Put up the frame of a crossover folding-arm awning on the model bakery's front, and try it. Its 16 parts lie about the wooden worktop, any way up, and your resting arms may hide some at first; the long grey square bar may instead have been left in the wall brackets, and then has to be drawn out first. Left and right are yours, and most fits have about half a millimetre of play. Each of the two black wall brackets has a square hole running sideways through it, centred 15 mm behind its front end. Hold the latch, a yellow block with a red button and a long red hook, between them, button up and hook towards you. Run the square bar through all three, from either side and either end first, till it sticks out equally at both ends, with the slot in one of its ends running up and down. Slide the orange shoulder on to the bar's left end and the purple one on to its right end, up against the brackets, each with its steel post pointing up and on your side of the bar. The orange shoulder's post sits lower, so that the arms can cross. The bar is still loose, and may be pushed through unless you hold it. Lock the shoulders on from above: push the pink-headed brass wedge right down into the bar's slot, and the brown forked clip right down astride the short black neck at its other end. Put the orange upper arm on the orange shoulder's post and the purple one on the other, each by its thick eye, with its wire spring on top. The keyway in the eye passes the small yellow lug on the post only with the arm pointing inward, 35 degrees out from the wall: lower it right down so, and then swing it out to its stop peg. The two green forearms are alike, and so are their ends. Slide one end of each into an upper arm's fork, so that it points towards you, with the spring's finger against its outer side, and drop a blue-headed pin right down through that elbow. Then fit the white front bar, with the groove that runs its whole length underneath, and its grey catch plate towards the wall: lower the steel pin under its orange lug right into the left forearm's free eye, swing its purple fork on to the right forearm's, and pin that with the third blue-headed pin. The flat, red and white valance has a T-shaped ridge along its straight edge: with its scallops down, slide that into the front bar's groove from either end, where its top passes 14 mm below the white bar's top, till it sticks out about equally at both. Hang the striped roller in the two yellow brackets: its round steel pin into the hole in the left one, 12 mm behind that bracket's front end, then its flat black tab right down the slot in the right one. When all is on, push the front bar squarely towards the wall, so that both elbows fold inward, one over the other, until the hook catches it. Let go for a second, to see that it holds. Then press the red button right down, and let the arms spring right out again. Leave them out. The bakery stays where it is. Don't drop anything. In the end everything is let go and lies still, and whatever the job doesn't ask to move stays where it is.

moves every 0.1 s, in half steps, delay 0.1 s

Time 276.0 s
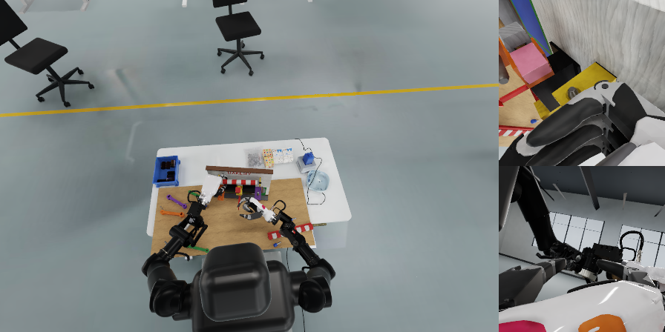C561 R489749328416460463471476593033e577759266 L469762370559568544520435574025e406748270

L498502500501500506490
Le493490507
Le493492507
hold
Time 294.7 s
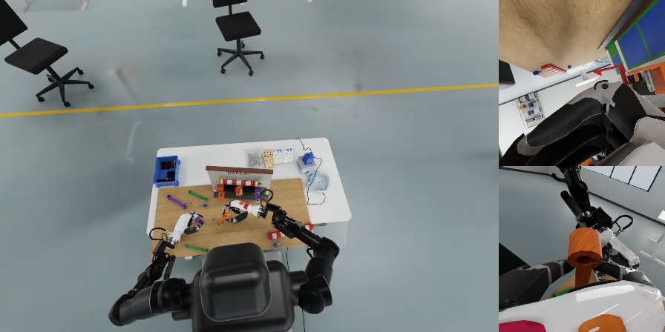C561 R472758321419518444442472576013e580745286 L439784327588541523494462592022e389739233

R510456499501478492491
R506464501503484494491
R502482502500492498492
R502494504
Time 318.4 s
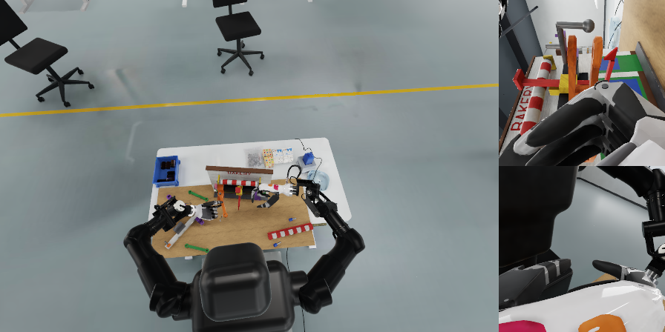C561 R507731329432522430427475564023e595718289 L462786350591493541501599514032e396715291

L454506478
L453514484503506510500
L460520493508514519500e505476512
L463518505516524527500e518470526
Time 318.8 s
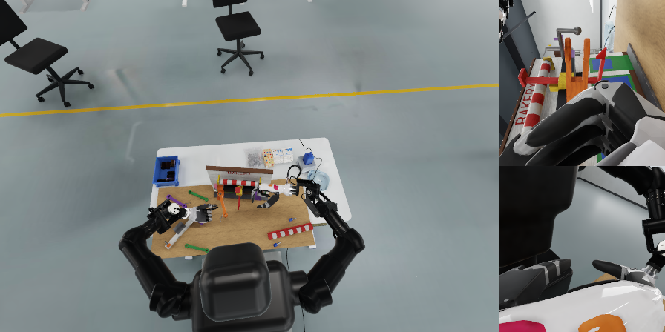C561 R507731329432522430427475564023e595718289 L454790345593498537497599515032e394713289

L468508519523530532500
L466512519523534534500
L463518513521536536500
L465516515521536536500
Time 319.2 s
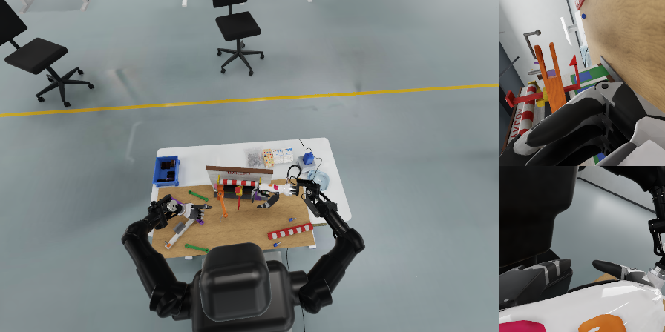C561 R507731329432522430427475564023e595718289 L445794347597517517478592531032e397709293

L466514517521536536500e530474527
L466512517521536534500e534472527
L472506522521538534500
L470506519521540534496
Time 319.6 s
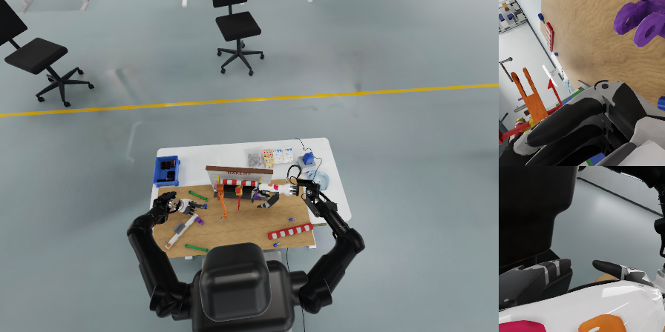C561 R507731329432522430427475564023e595718289 L437798349591542495466579551032e402704298

L468508517521540534500
L466508517519540534500
L468508517517540532500
L468508517517540532500
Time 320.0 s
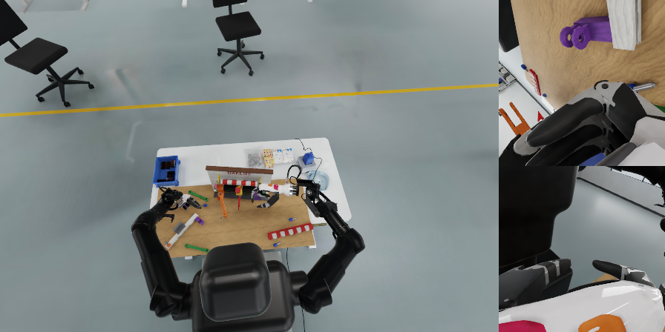C561 R507731329432522430427475564023e595718289 L429801352572565478466561572032e407701301

L464508519517540534500
L466508517515540533500
L469508515513542533500
L467506515513542531500
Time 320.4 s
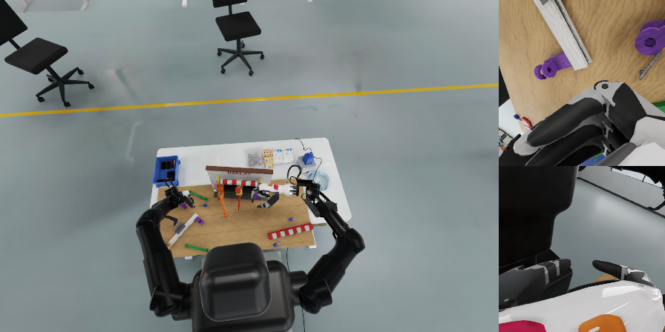C561 R507731329432522430427475564023e595718289 L421802355549582470475546585032e411700303

L466506517513542531500
L463508515511542533500
L465508515509542533500
L462508517509542533500e506510503
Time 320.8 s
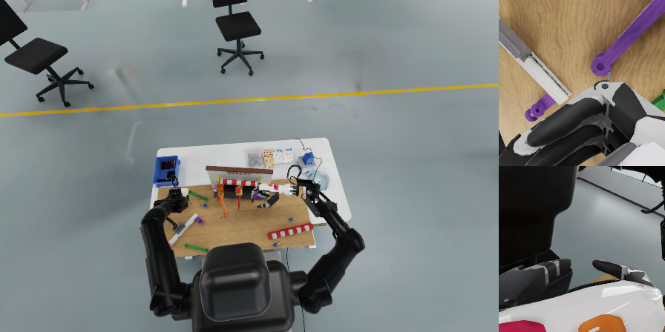C561 R507731329432522430427475564023e595718289 L411804358512594467496533594032e415700304

L460508517509542533500e504512500
L451512510507538531500
L453512512505538531500
L461514513506532527500
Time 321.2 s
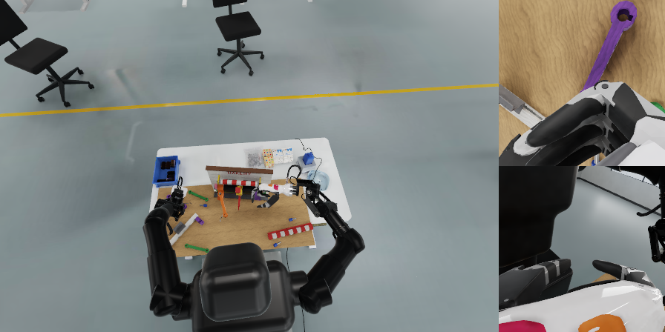C561 R507731329432522430427475564023e595718289 L403805361483595474515529595032e416702305

L467516509504528520500
L471520506503520516500
L476520504501514512500
L488514501499508506500
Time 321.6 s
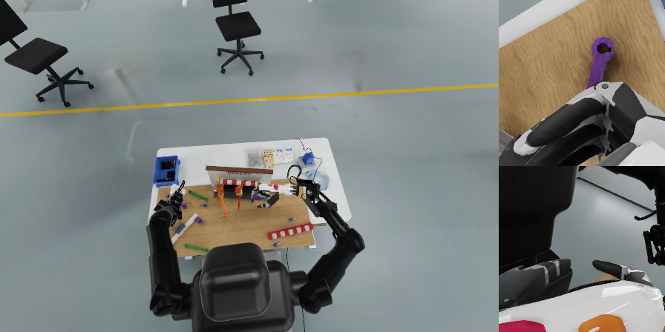C561 R507731329432522430427475564023e595718289 L395808364462591483530530590032e418707305

L496506500
hold
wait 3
L500512500
L500524500
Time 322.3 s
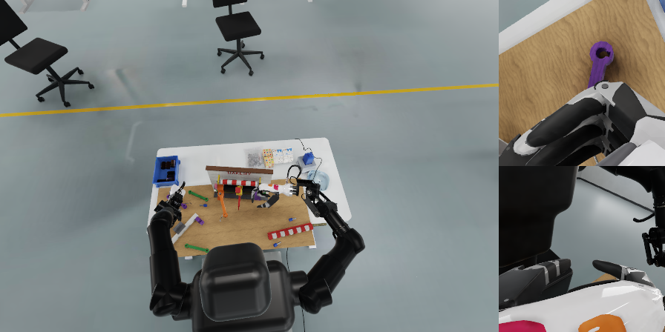C561 R507731329432522430427475564023e595718289 L394810364460590484532530590032e418709305

L500526496
L500526496
L500526498
L502526496
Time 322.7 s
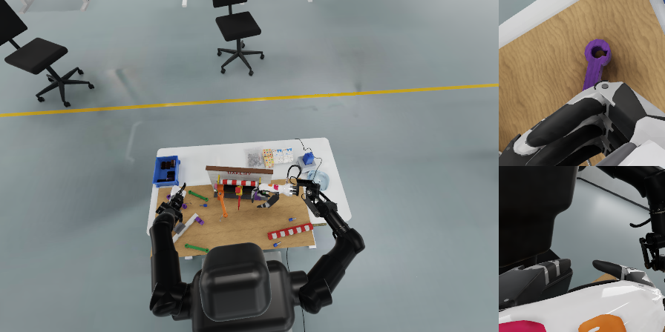C561 R507731329432522430427475564023e595718289 L394814364460590484532530590032e418714304

L503522494
L500520496
L500512498500498500493
L500506496500498500493
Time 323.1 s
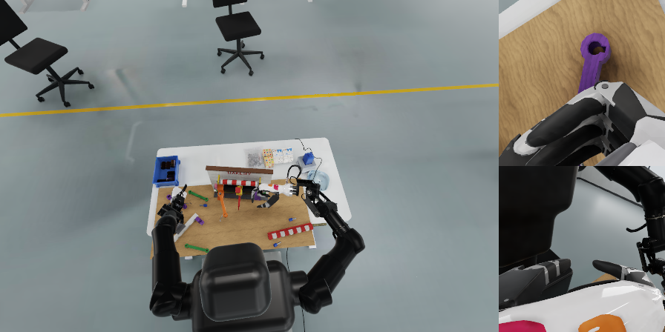C561 R507731329432522430427475564023e595718289 L394818364460590484532530590032e419719303

hold
hold
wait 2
L500500500500500500492
L500500500500500500492
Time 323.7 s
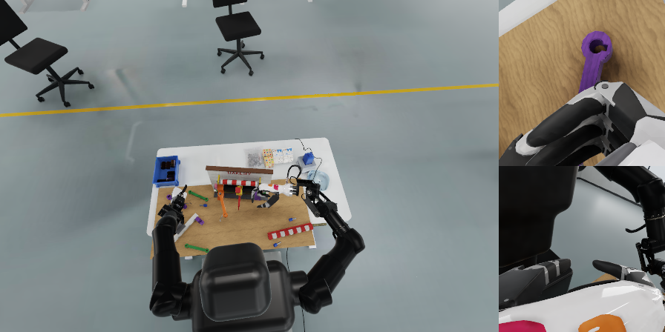C561 R507731329432522430427475564023e595718289 L394818364460590484532530590024e419719303

hold
hold
hold
hold
L500500500500500500484
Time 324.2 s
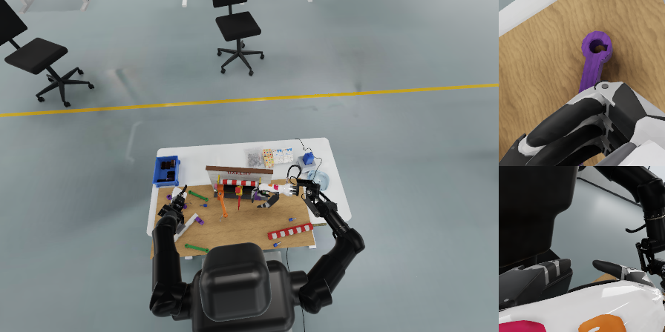C561 R507731329432522430427475564023e595718289 L394818364460590484532530590018e419719303

L500500500500500500484
L500500500500500500488
L500500500500500500489
L500500500500500500489
L500494500
L500490500
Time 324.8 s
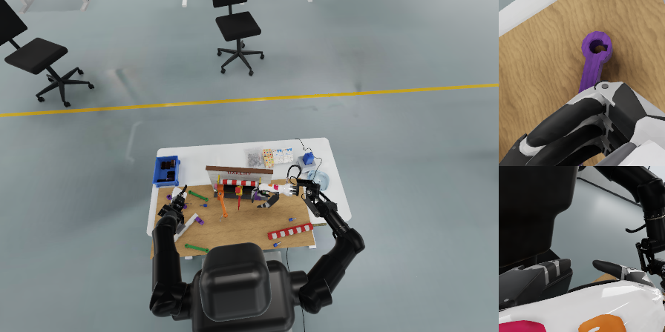C561 R507731329432522430427475564023e595718289 L394818364460590484532530590016e419719303

L498478502
L496470504
L495464508
L497464506
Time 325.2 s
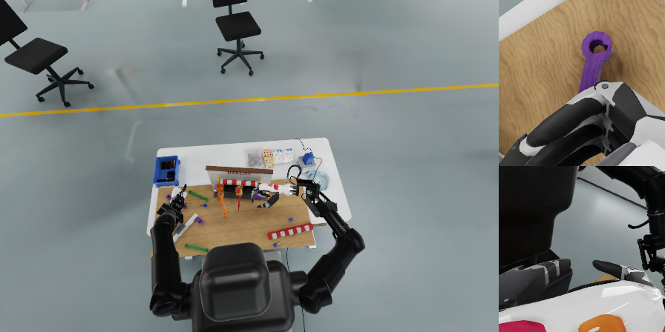C561 R507731329432522430427475564023e595718289 L395815363460590483532531590016e418714304

L497470506e484470501
L495482506e486484499
L488492501
L494496499
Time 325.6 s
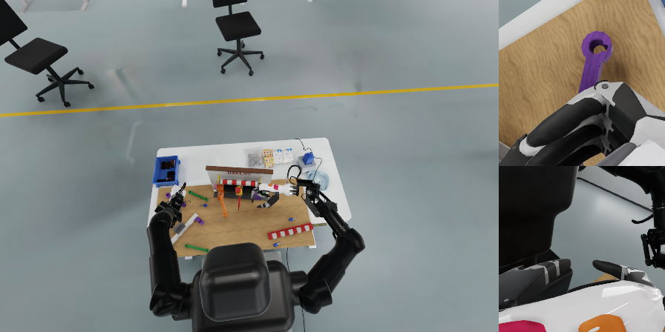C561 R507731329432522430427475564023e595718289 L395811364460590484532530590015e417710304

hold
L498498502
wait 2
R512490501502506498500 L502480500500504500490
R524482502503510494500 L506460499502508498490
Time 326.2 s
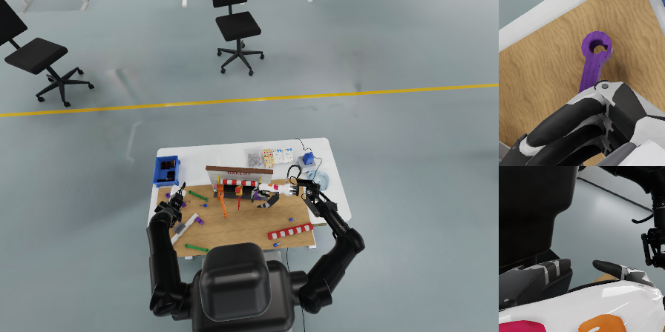C561 R507730329432523431427475564023e596718288 L395810363460590484532531590015e416708304

R550488506503518488500 L522434496506520497490
R566498506505524484500 L535420491508532495490
R578506507508528483500 L551412488511542493490
R582510505506530482500 L561408487511548493490
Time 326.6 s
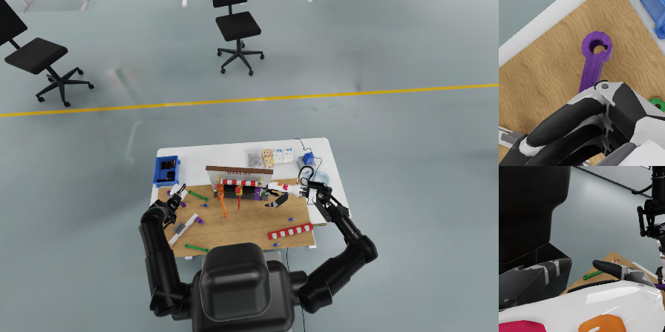C561 R517728330425531441435478573023e603712280 L400798361460591494549527583015e414695304

R574512506505528484500 L571412486512550495490
R562512503505522486500 L573414488514550497490e473430468
R548510502503516488500 L580422485512550497490e465438461
R538506503501514490500 L566422484514546499490
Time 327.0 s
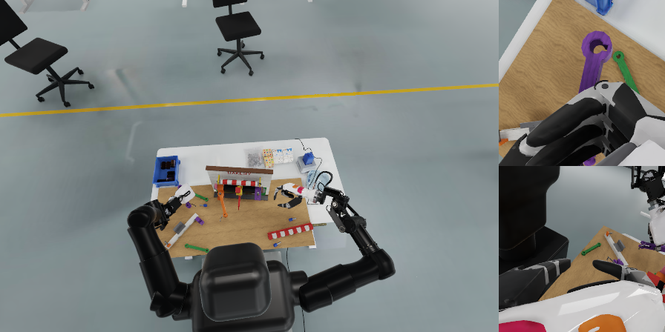C561 R531730331420541457446481582023e609704268 L415782357464592516578520559015e412679299

R520502502500508496500 L576426485514548501490
R506502499 L586426485512550503490e479454464
L590430486512552505490e471462459
L577432487512548505490
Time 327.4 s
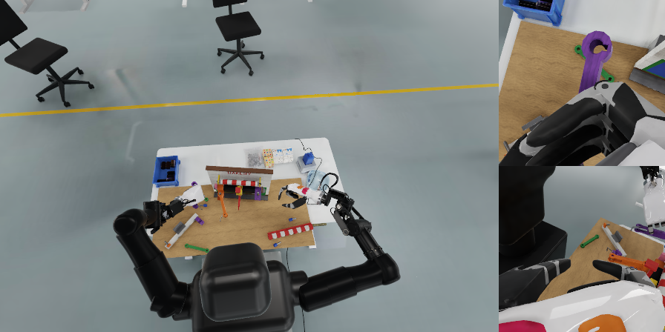C561 R534730331419543461450482585023e610701265 L432768353472589536594519528015e409669293

L588436486509550507490
L600436487507552509490e504474482
L604444487505554510490e503484488
L591452490505550510490
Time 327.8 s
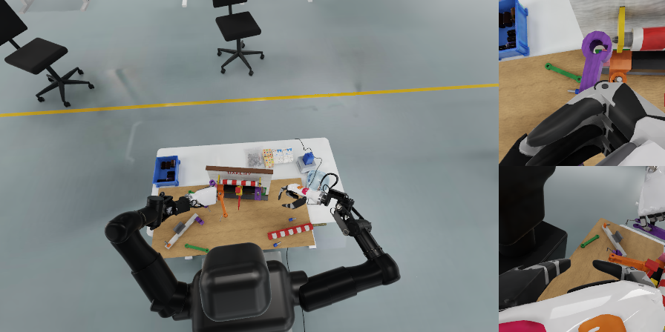C561 R534731331419543461450482585023e610701265 L451755349484585550597523492015e410663289

L601458493503550510490
L609464491501552514490
L611480494499552514490e541520536
L615494496499552514490e540540546
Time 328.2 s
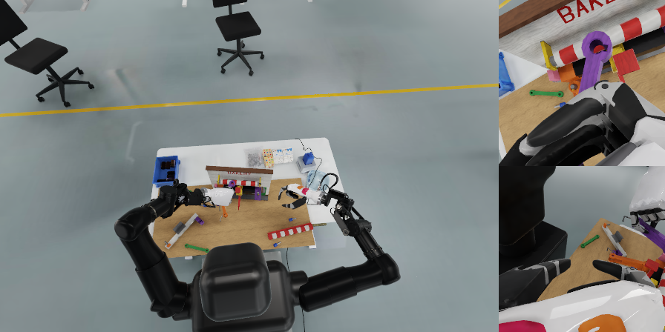C561 R534731331419543461450482585023e610701265 L473746348497584555585531457015e418661292

L586530502493538513490
L586546500493534511490
L564556500495524510490e546566544
L546562500495516506490e525570536
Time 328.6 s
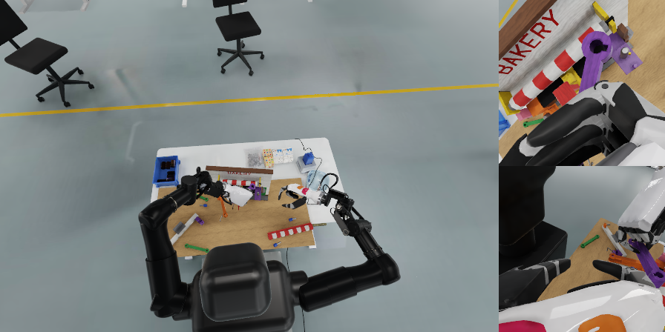C561 R534731331419543461450482585023e610701265 L490748349504585553569536437015e428668300

L514562501494506503490
L510548497
L506524497
L504510496
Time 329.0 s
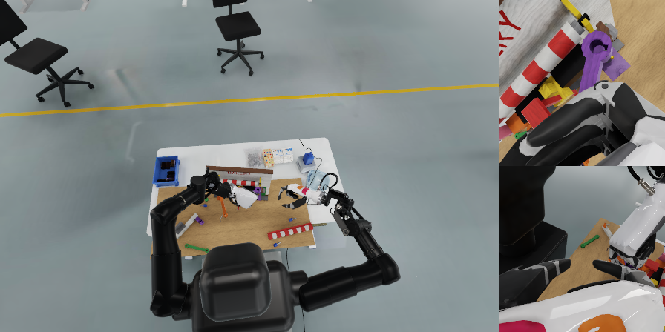C561 R534731331419543461450482585023e610701265 L496759349506586551564536432015e432679305

L502502498
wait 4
L502502496495500506490
L505500494491500511490
L506500499495500508490
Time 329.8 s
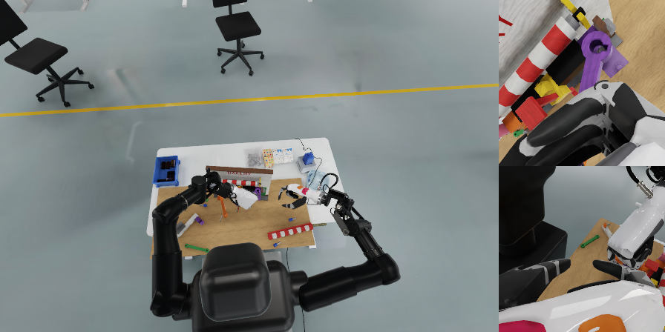C561 R534731331419543461450482585023e610701265 L496760349503588548563535431015e433680305

L504502502
L500506502e490512503
L500508502e488514503
L494512501
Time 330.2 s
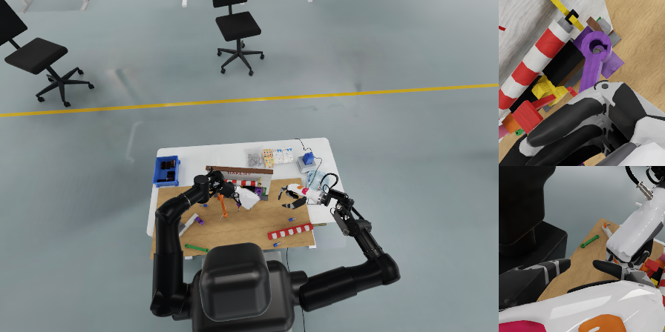C561 R534731331419543461450482585023e610701265 L497760348502588547561536430015e435681306

L494510503
L498508504
L500508502
L500510500
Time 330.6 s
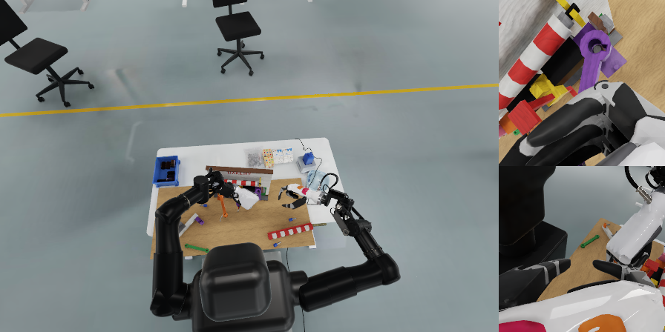C561 R534731331419543461450482585023e610701265 L497762349502588547562536430015e434683306

L500510502
L500510502
L500510500
L500506500
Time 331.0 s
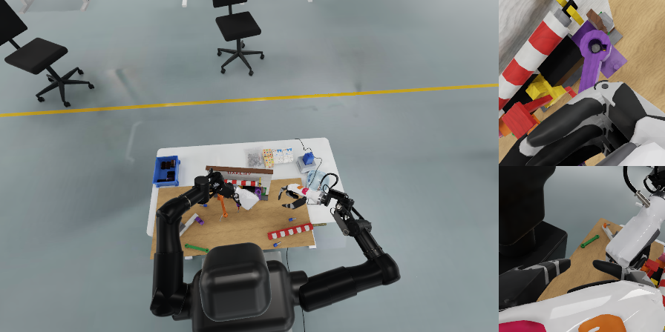C561 R534731331419543461450482585023e610701265 L497764349502588547562536430015e434684307

hold
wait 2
L500506500498500502490
L500510500496502502490
L500512500
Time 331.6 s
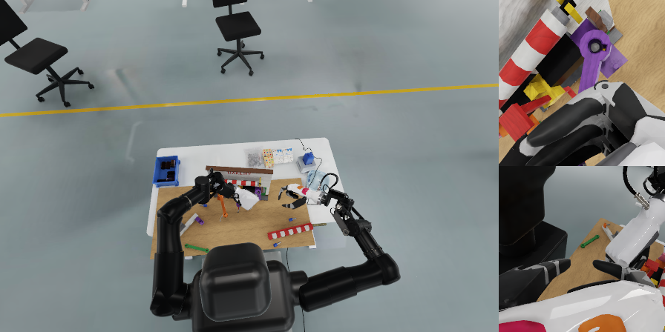C561 R534731331419543461450482585023e610701265 L497765349501589546561536430015e435685307

L500512502
L502510502
L502510500
L502512500
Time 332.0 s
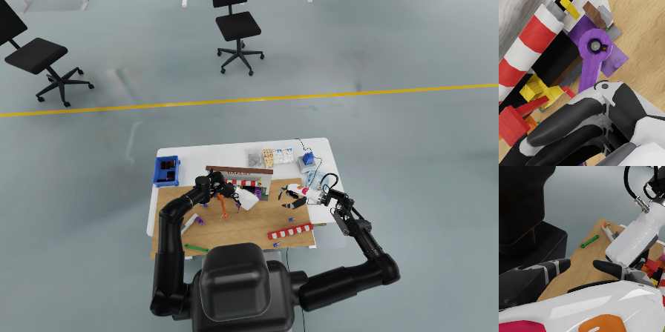C561 R534731331419543461450482585023e610701265 L496766349501589546561535429015e436686307

L504514500
L504512500
L504514500
L504518500
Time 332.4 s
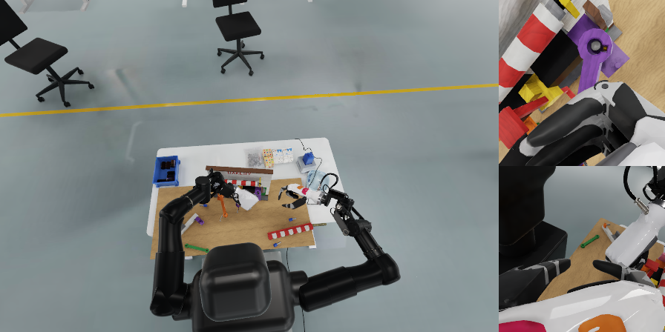C561 R534731331419543461450482585023e610701265 L496767350502589546560536429015e436687307

L504520500
L504520500
L504524502500498498490
L504528502500500496490
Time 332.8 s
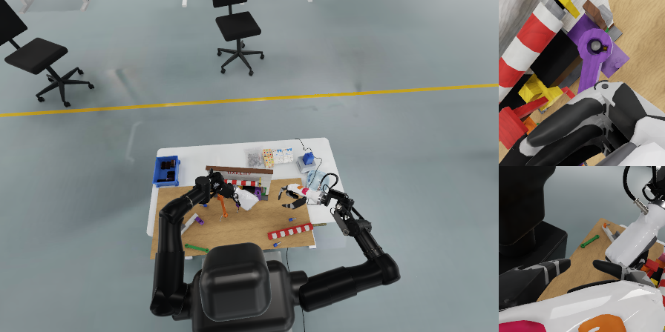C561 R534731331419543461450482585023e610701265 L496767349502589546561536429015e435687307

L504530502501500494490
L504528502
L504528502
L504528500
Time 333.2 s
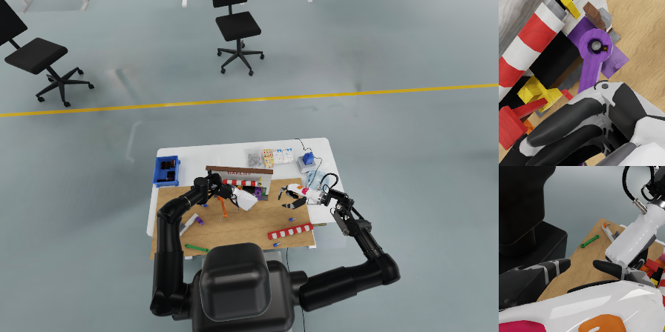C561 R534731331419543461450482585023e610701265 L496767350506588548561534429015e434687307

L504528500
L504528502
L504526502
L504528500
L504526500
L504526502
L504526500
L504526500
L504526500
L504526500
L502514500497500506490
L500504498495502508490
L498492496495504508490
L498490496497504506490
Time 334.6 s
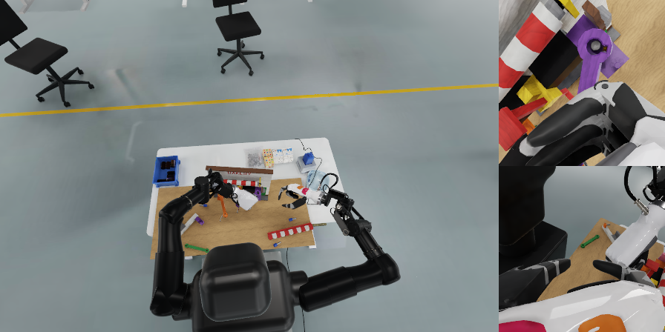C561 R534731331419543461450482585024e610701265 L496767350504589545560534428015e435688307

L494494497502508504490
L492500497502510502490
L492504495500496500490
L495504492498488502490
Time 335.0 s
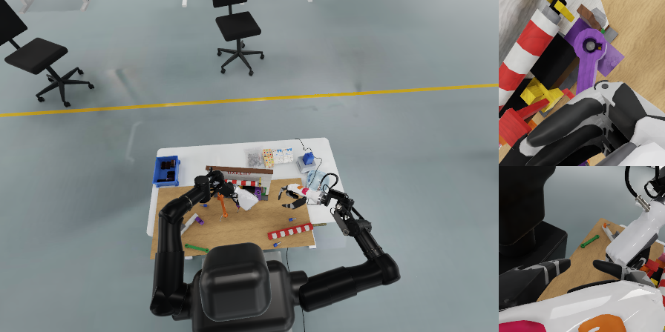C561 R534731331419543461450482585024e610701265 L496766349505589546557535426015e434688308

L495502492498490504490
L497502494498488502490
L501502494498486502490
L498502496500490502490e502484496
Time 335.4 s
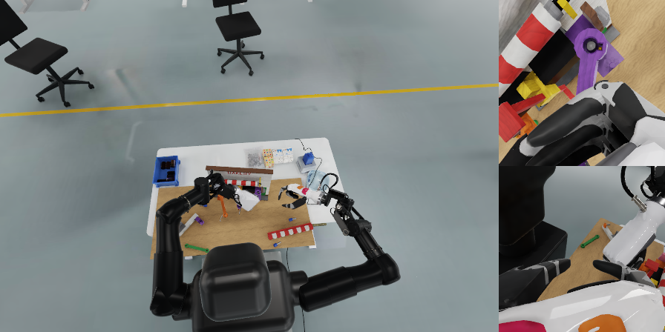C561 R534731331419543461450482585024e610701265 L497766348501589545564534431015e433687307

L498502500500500500490
L497500506500508500490
L498502504
L498502504500504502490
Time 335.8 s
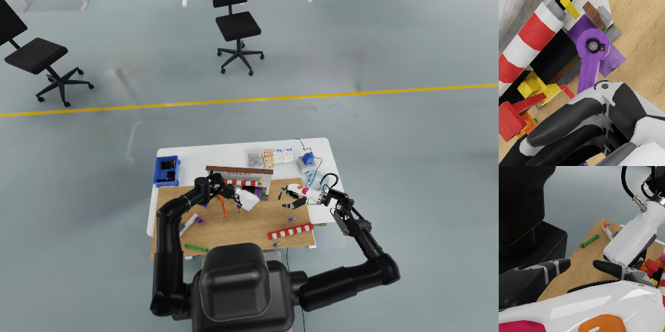C561 R534731331419543461450482585024e610701265 L497766348501589545564534431015e434686307

L497500506502506502490
L499502506
L500502504
hold
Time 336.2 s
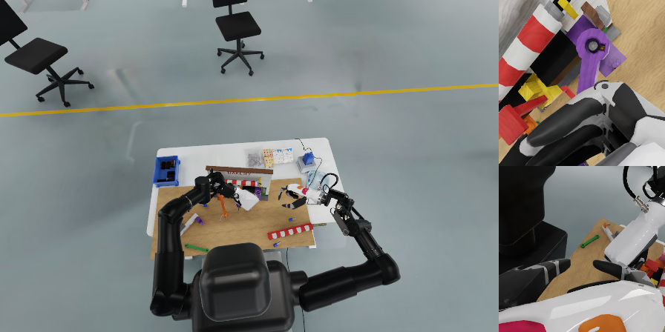C561 R534731331419543461450482585024e610701265 L497766349501589545561535429015e434687307

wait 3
L496498500500504500490
L492496499498508500490
L492498499500510500490
L490502499502510502490
